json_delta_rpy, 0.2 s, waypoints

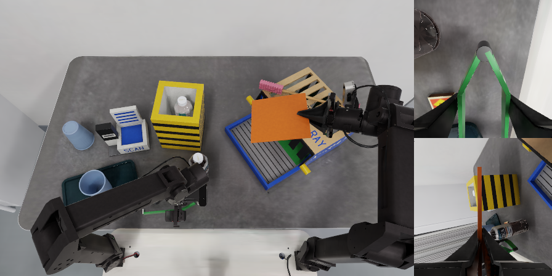R 349 -238 320, 39 84 -38, -17 -34 -93, 4. L 163 110 78, 3 8 -100, -100 -3 -3, 60. Camera 2 8 893, 43 1 -90, 2 -100 0

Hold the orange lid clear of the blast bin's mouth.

{"right": {"position": {"x": 0.0, "y": -0.1, "z": -0.1}, "rotation": {"roll": 0.0, "pitch": 0.0, "yaw": -0.1}, "grip": 0.00}, "left": {"position": {"x": -4.9, "y": 0.7, "z": -34.4}, "rotation": {"roll": 2.0, "pitch": 1.5, "yaw": -1.5}, "grip": 0.64}}
